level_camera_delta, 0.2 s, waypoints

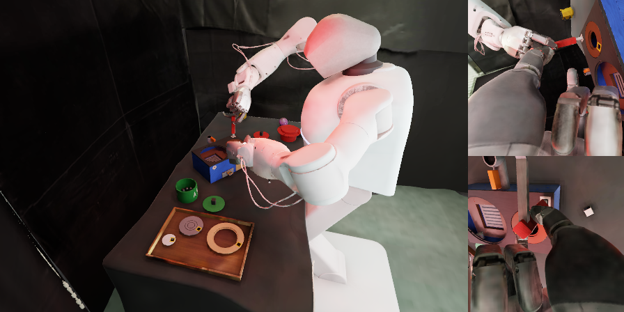R -3 600 1146, -49 87 3, 11 3 99, 15, tips -41 -82 195, -40 -105 195, -24 -78 95, -3 -79 90, 15 -86 80. L 34 580 926, 30 31 90, -83 55 9, 33, tips -48 74 196, -47 116 196, -26 77 97, -6 78 92, 12 85 81. Camera 784, 0 58 82, 100 0 0

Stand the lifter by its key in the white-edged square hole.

R500504500501499499485r500500500 L500501501500500500502t500501500i500499500r500500500
